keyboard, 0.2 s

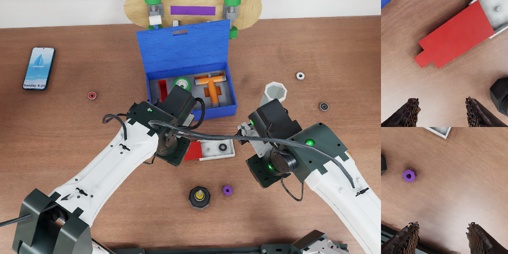R 160 711 182, -6 99 14, 85 -2 53, 41. L -64 769 238, 4 100 9, 89 1 -45, 42. Camera 891, -1 93 37, 100 1 0

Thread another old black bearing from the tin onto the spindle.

R> d19 r1 w6 i1 e3 j1 L> d20 f6 w6 k1 e2 x1
